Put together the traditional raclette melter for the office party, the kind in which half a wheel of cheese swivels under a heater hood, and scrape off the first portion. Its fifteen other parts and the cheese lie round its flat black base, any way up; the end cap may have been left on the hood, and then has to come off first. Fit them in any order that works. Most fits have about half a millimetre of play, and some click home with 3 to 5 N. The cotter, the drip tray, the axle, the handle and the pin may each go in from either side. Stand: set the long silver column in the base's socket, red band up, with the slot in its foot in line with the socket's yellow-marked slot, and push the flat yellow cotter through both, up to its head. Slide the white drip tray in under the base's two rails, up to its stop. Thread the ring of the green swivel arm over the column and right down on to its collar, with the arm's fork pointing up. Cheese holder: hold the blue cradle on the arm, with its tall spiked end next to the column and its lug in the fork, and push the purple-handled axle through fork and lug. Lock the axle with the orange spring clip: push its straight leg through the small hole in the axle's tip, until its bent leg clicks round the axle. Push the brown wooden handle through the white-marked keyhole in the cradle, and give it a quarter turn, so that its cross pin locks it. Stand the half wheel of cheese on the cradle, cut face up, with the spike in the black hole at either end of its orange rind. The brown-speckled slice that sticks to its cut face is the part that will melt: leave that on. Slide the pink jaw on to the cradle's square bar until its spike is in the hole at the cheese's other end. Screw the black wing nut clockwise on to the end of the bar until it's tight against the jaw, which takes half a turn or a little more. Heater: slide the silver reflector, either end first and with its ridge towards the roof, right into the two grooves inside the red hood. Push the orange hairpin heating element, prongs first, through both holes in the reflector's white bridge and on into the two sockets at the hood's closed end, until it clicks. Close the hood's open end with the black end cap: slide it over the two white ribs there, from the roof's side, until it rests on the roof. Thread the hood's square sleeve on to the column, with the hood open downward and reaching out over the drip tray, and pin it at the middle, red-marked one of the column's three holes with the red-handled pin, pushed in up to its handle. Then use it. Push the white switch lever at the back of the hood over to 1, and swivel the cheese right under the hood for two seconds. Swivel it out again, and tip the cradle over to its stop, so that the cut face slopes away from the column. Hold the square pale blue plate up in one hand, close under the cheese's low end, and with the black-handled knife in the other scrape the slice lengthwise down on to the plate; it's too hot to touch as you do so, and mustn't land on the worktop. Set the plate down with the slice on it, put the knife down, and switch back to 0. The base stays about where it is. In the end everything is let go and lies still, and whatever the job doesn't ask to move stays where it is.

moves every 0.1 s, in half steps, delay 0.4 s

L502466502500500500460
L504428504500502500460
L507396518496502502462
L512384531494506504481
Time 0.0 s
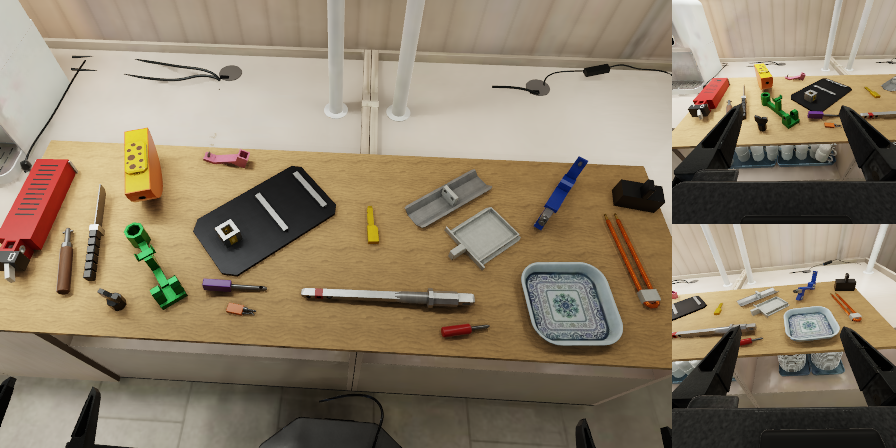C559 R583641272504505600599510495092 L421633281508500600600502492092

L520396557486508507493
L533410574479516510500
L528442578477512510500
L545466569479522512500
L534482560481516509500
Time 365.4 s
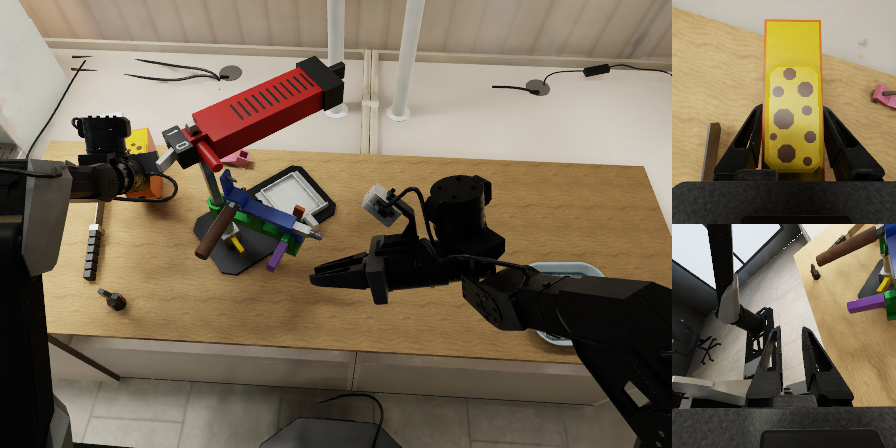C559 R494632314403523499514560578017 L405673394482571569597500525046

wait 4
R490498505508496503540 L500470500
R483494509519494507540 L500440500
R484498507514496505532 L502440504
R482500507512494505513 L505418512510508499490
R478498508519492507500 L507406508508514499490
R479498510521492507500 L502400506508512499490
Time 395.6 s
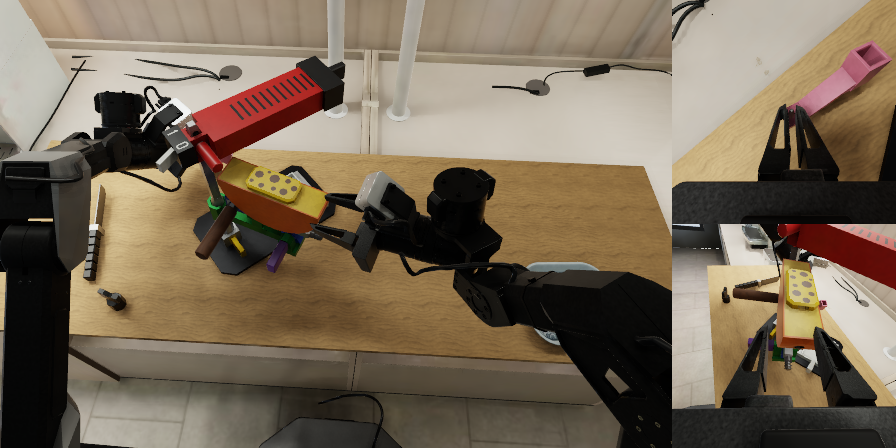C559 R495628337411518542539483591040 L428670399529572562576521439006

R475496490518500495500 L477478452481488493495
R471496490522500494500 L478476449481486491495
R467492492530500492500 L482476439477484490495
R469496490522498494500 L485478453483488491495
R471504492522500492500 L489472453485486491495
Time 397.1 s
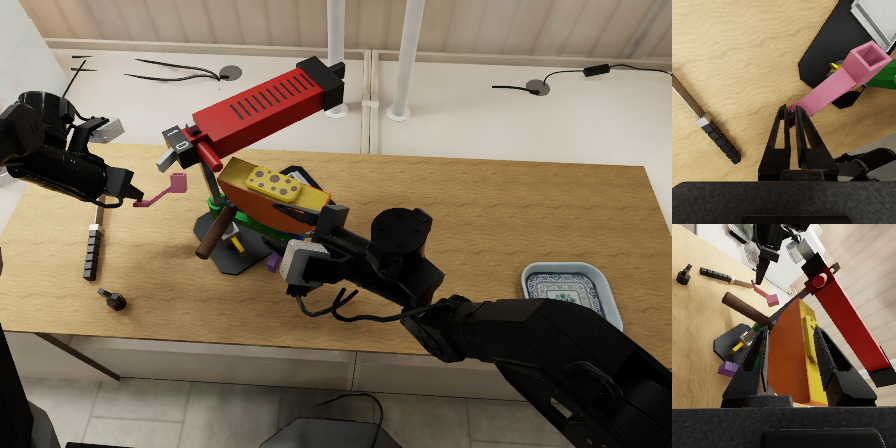C559 R479626332414508551531429563040 L419655361532590529593477471006

R458520475533504488500 L522466444479474489495
R448516474533504490500 L524466448481474489495
R438510474533504490500 L524466448481472489495
R427504493524504494500 L525468454481474491495
R425496511514502499500 L525470456483474493495
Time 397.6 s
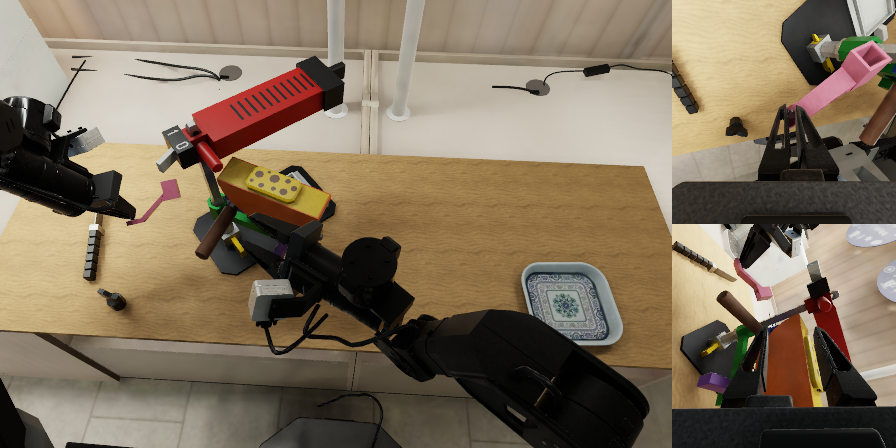C559 R470629329417499556524409533040 L423647345536592518593463504006

R447494514506500500500 L518480473490484495495
R474500504 L520478471490484495495
R492500499 L526476466483472493495
R496500496 L531472460483470493495
R496500496 L531470462485472493495
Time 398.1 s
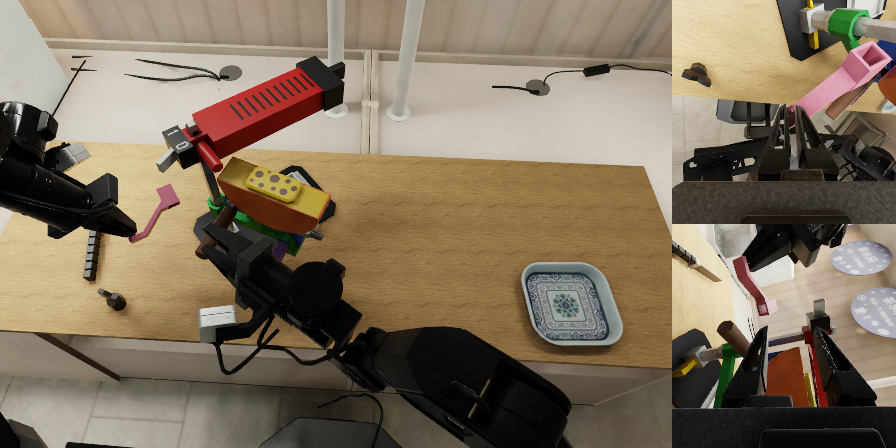C559 R456630328419492558520403515040 L428640334539591512586459530006

R496500496 L533474462485472493495
R496500496 L534476464485470493495
L536476465485470493495
L534478470488472495495
L521486481494484496495
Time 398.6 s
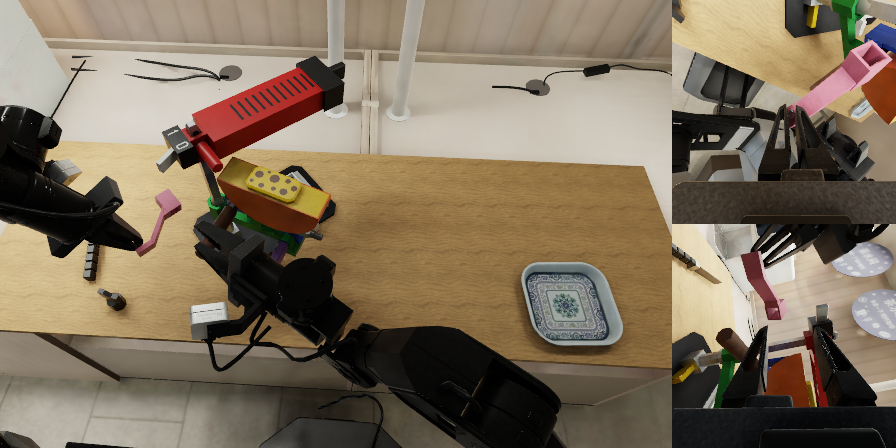C559 R455630328419493558520403515040 L435634326541591509571462560006

L517490485496488496495
L519490487492482495495
L521490484494484496495
L515490487496490496495
L513492491498492496495
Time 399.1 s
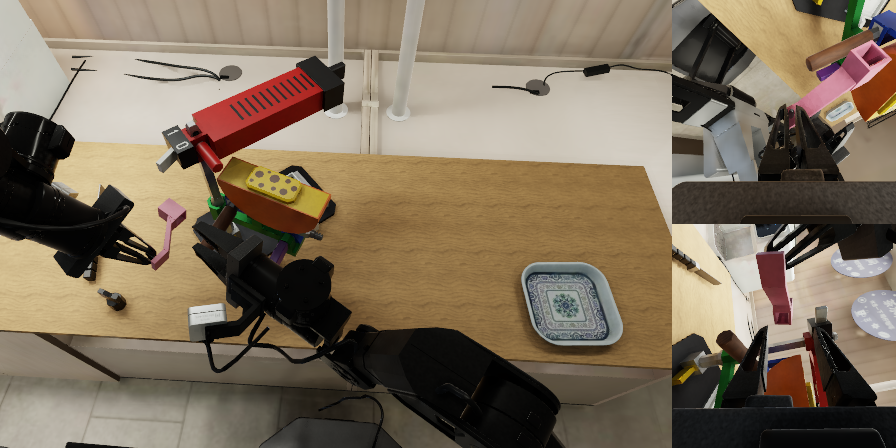C559 R455629328419492558520403515040 L442630319543590509553467578006

L512494493498490498495
L514494493498492498495
L512492493498492496495
L510494495498492496495
L506496498
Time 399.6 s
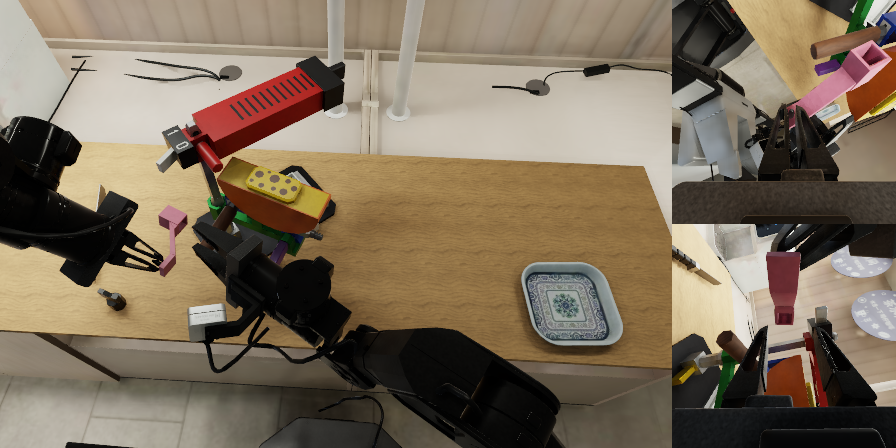C559 R455629328419492558520403515040 L446629316545589509542471586006

L504498500
hold
hold
hold
hold
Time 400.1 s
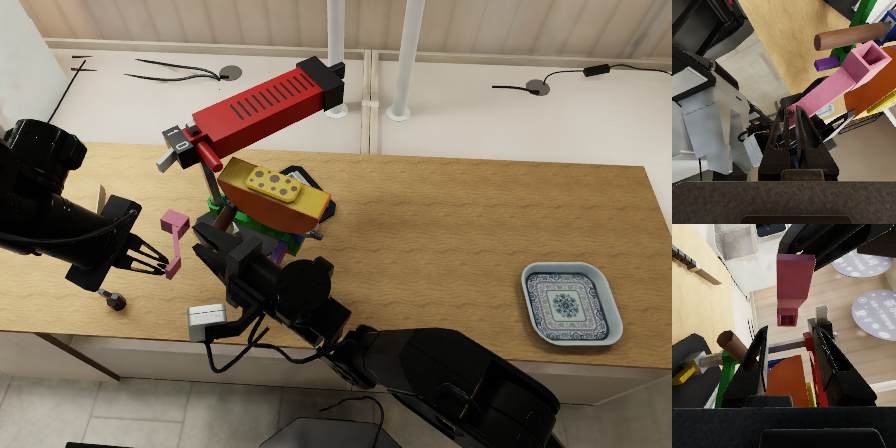C559 R455630328419493558520403515040 L448628315545589509537472588006

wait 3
R487502511
R477502518
R475502520498500500500
R485500511
R489496509
R489496509
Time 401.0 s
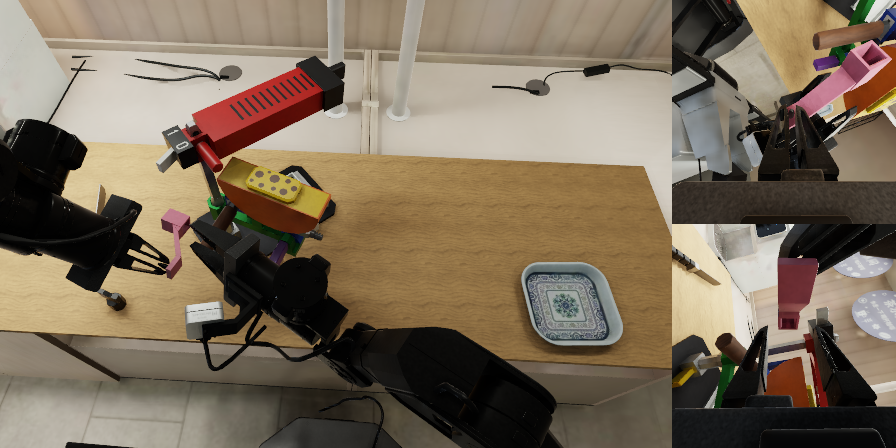C559 R453630329419493558520403515040 L448628315546588510537471588006

R487498509
R487498511
R487498509
R489498509
R490498507
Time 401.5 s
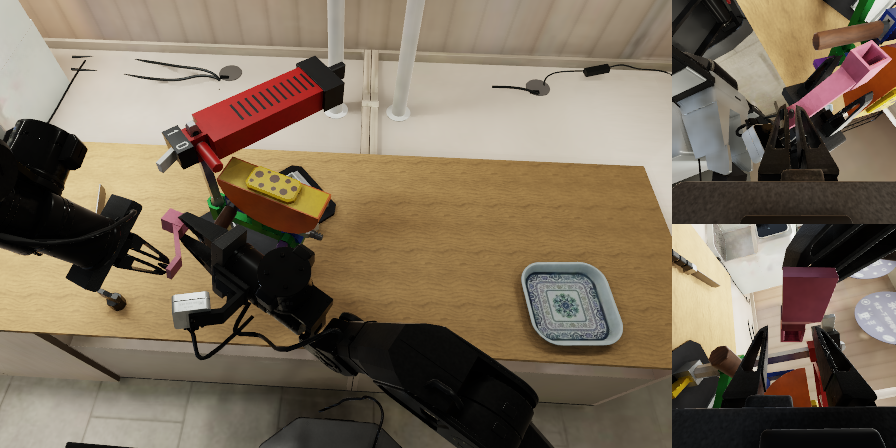C559 R449630332419493558519403515040 L448628315546588510537471588006

R496498504
hold
hold
hold
R500500500500500500471
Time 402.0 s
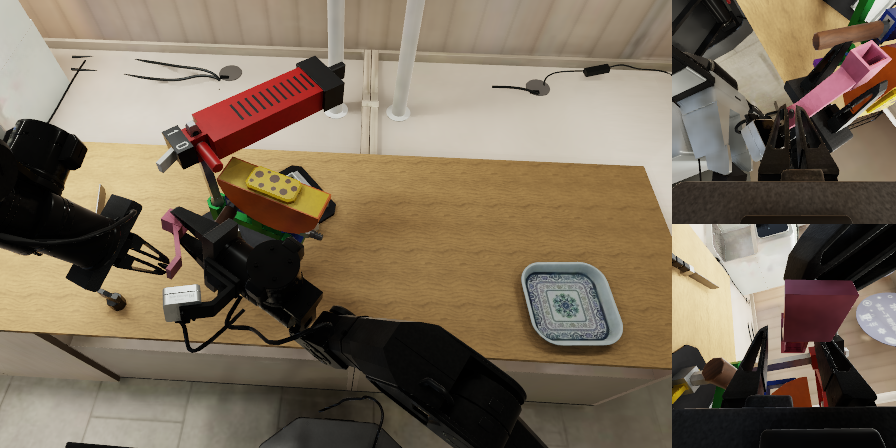C559 R446630334419493558519403515040 L448628315546588510537471588006

R500500500500500500471
R500500500500500500485
R500500500500500500490
R500500500500500500490
R500500500500500500490
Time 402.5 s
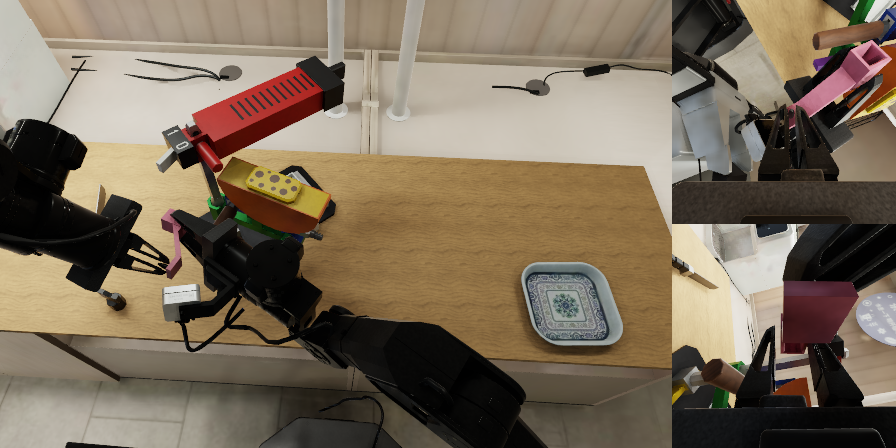C559 R446629334419493558519403515022 L448628315546588510537471588006

hold
hold
hold
hold
L500500500500500500514
L500500500500500500512
L500500500500500502508
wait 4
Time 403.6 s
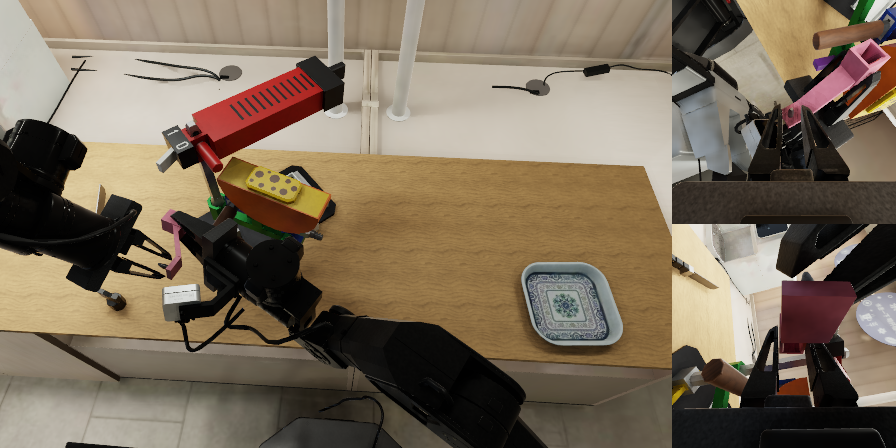C559 R446630334419493558519403515022 L448628315546588510537471588016

hold
L486474499
L472450498
R497512488488496501490 L478462502
R496524476476494502490 L490486505
R496534466468492500490
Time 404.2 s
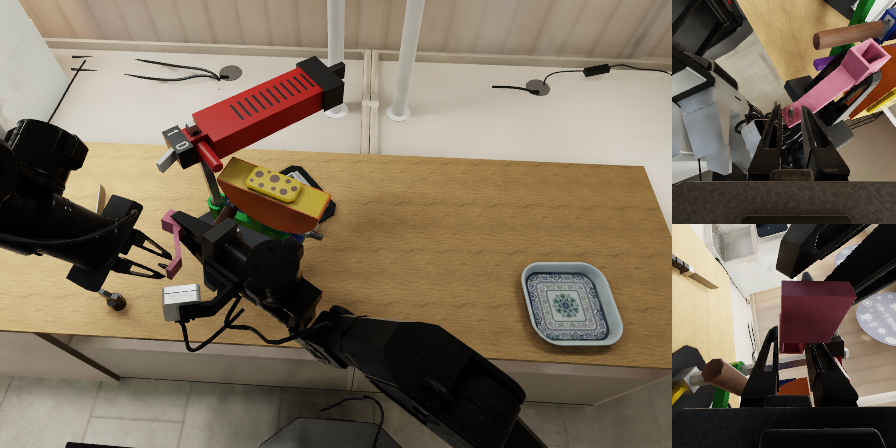C559 R446630334419493558519403515022 L448627315545589509538472588016

R495534460466490500490
R501532462466490500490
R505536464464492501490
R512538465462494501490
R514536465462496501490
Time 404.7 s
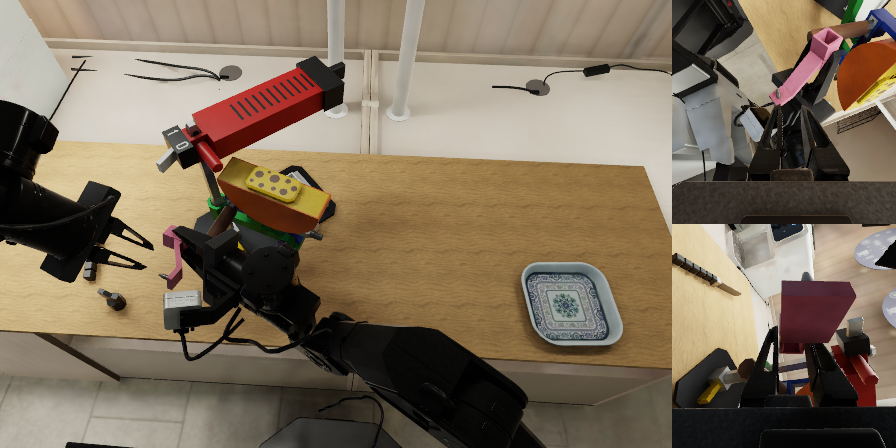C559 R446636329416504554520409537022 L445621315545589511537471588016

R522536470462498501490
R526534476462498501490
R533534480462500501490
R535532480462500501490
R543530485462502501490
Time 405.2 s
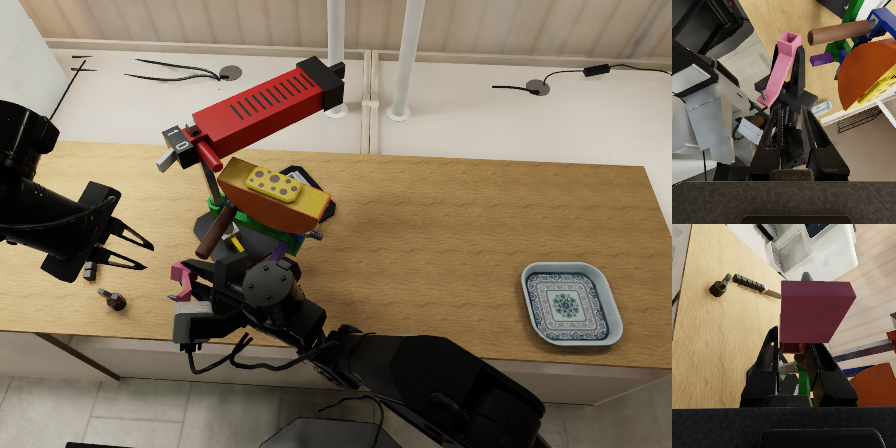C559 R448646321414520546519427566022 L445621315545589510538471588016

R547530489462504501490
R556528492462506503490
R560526494462506505490
R568522501462508505490
R573516507464508507490
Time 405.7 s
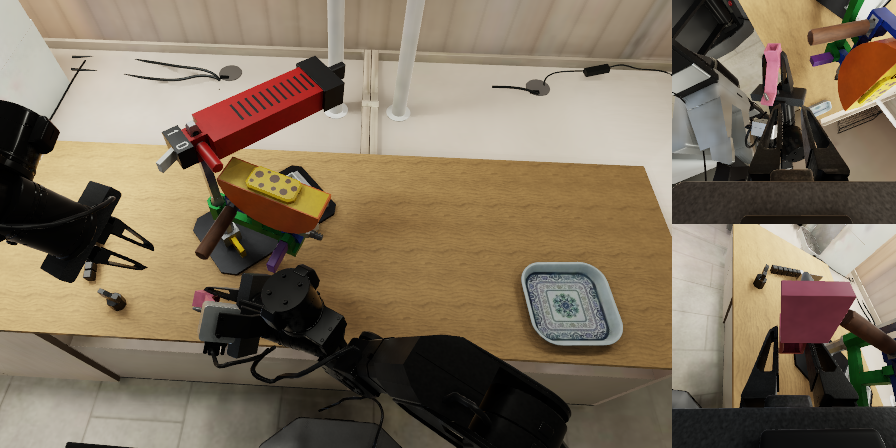C559 R455654315413532537519452586022 L445621315545589510538471588016

R551506508480506505490
R553504514484506505490
R563502514479506510490
R574502521479510510490
R574498525485510509490
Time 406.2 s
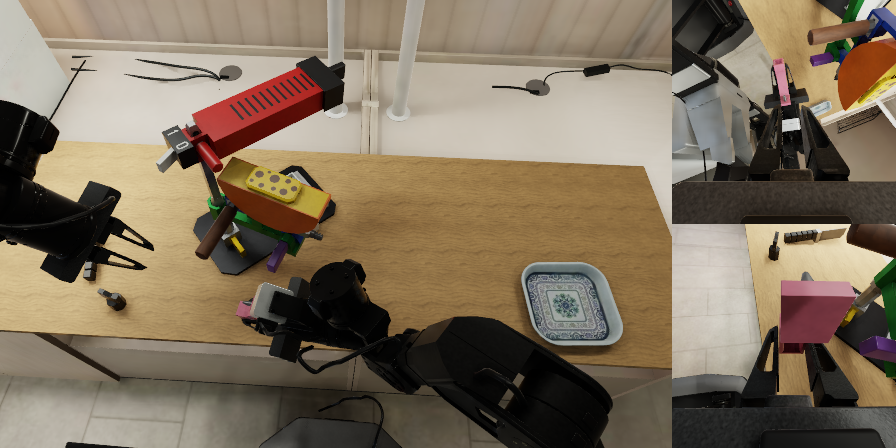C559 R471661315414541530526484595022 L445621315545589510538471588016

R572492525489508511490
R574490529491508513490
R554492520495506508490
R552492524501506508490
R558484528503506512490
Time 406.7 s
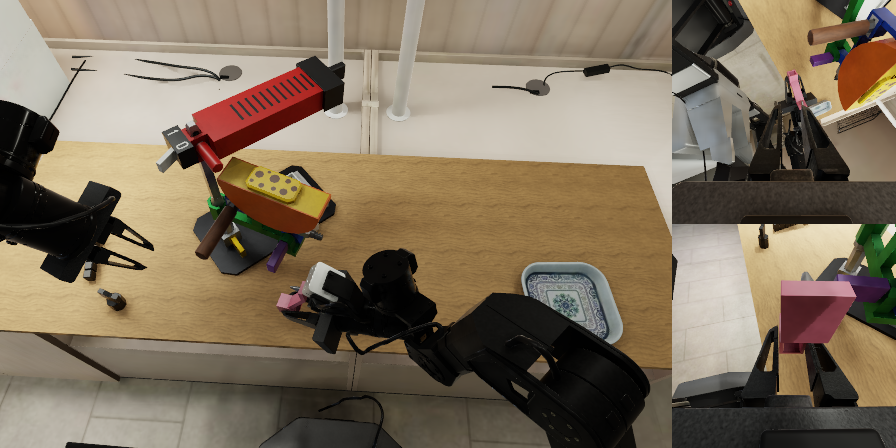C559 R486662318412538528531502595022 L445621315545589510538471588016

R571484539503510512490
R550492527502506506490
R533488538508506505490
R523482546513506509490
R524480552515506509490
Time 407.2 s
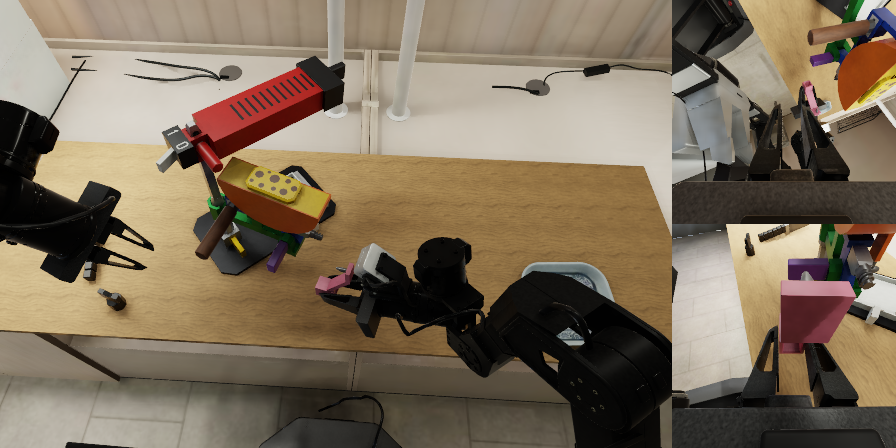C559 R499659323410531531534506594022 L445621315545589510538471588016

R519488541510504505490
R498492528506502504490
R483494519
R481496515
R481498509
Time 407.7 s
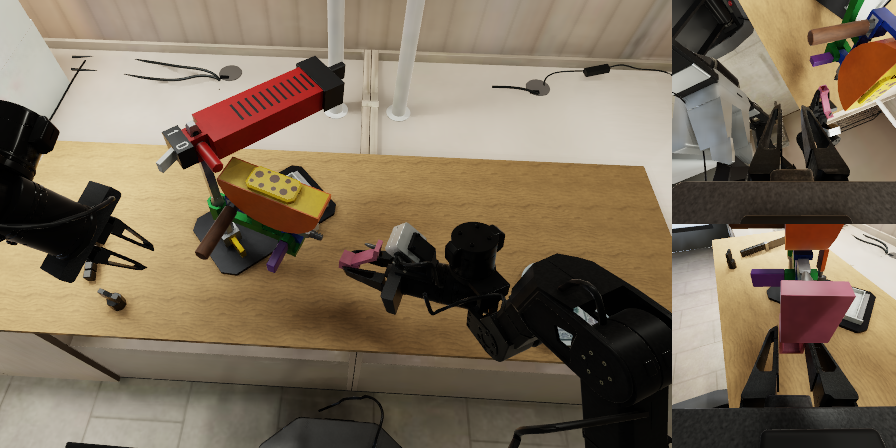C559 R506656334410522537539501592022 L445621315545589510538471588016

R483500509
R484502507
R486500507
R486500507
R488500507
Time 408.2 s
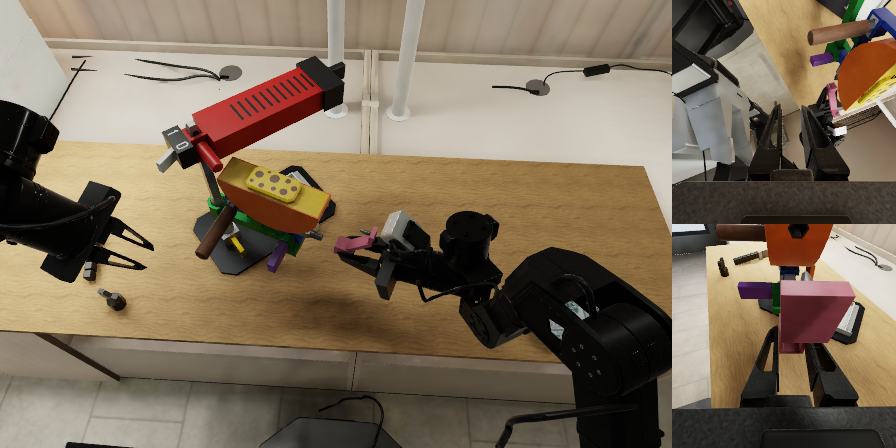C559 R503654337410520538539499592022 L445621315545589510538471588016

R494500504
R498502502
hold
hold
hold
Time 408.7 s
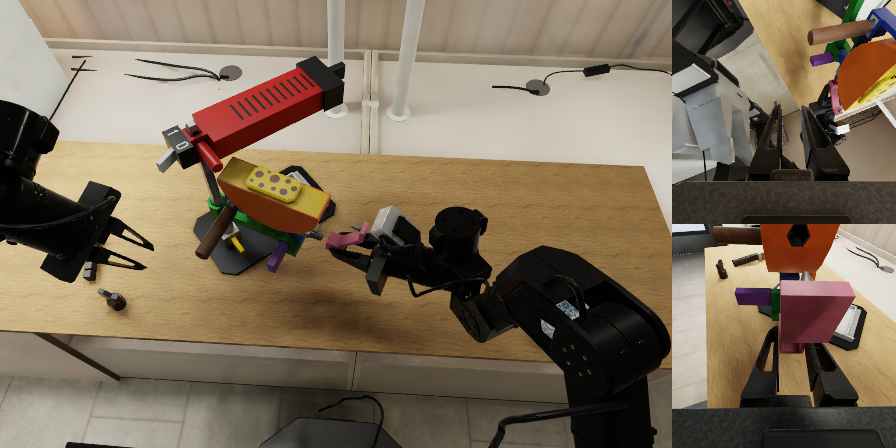C559 R500654339410520538539499592022 L445621315545589510538471588016

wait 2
R496500500
R494500500
R492500503
R490500505
R490500505
R492500503
R492500503
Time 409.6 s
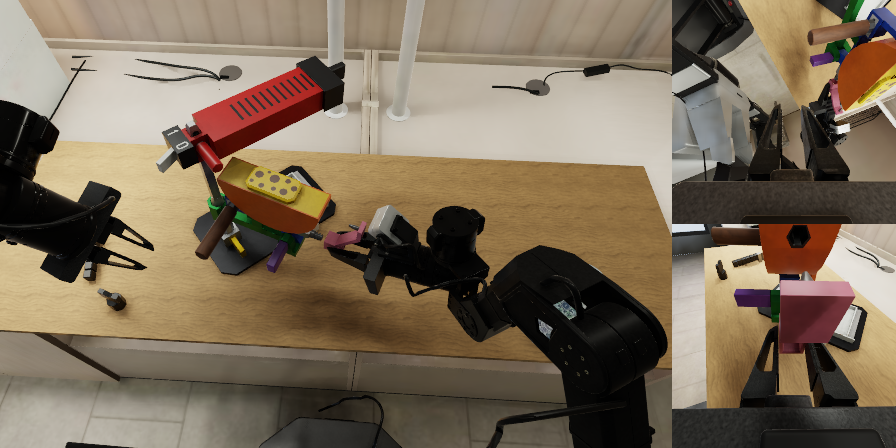C559 R499654339410520538539499592022 L445621315545589510538471588016

R492500503
R490500503
R488500505
R488500505
R486500505
